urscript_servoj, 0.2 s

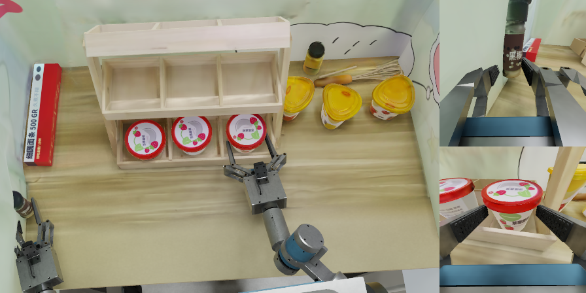R joints 94 -92 -128 -85 -51 39 61, 484 -89 58, 92 8 -39, 7 -100 -2, 91. L joints 116 106 66 85 -149 -22 -22, 387 472 50, 93 27 -25, 27 -96 0, 41. Camera 59 40 1277, 32 -5 -95, -14 -99 0
servoj([1.6429, -1.6042, -2.2360, -1.4909, -0.8968, 0.6869, 1.0611]) # right
rq_move(5) # right
servoj([2.0177, 1.8482, 1.1542, 1.4838, -2.6083, -0.3798, -0.3910]) # left
rq_move(144) # left

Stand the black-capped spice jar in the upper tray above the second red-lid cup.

servoj([1.5350, -1.5827, -2.2516, -1.6088, -0.9497, 0.7058, 1.0576]) # right
rq_move(0) # right
rq_move(159) # left
